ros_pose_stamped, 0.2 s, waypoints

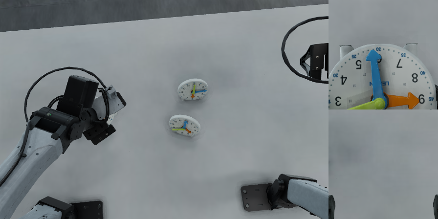R 277 -345 303, 47 0 -88, 1 -100 0, 98. L 269 190 83, 35 -8 -93, -82 -50 -27, 92. Camera 55 20 802, 28 -3 -96, -10 -100 0
right_pose: {position: {x: 0.2769, y: -0.3452, z: 0.3025}, orientation: {x: 0.970, y: 0.005, z: 0.243, w: 0.001}}
right_gripper: {position: 0.0982}
left_pose: {position: {x: 0.2694, y: 0.1900, z: 0.0833}, orientation: {x: -0.847, y: 0.498, z: -0.177, w: 0.055}}
left_gripper: {position: 0.0923}

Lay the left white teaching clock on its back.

right_pose: {position: {x: 0.2769, y: -0.3452, z: 0.3026}, orientation: {x: 0.970, y: 0.005, z: 0.243, w: 0.001}}
left_pose: {position: {x: 0.2630, y: 0.1843, z: 0.0843}, orientation: {x: -0.871, y: 0.419, z: -0.257, w: 0.001}}
left_gripper: {position: 0.0826}
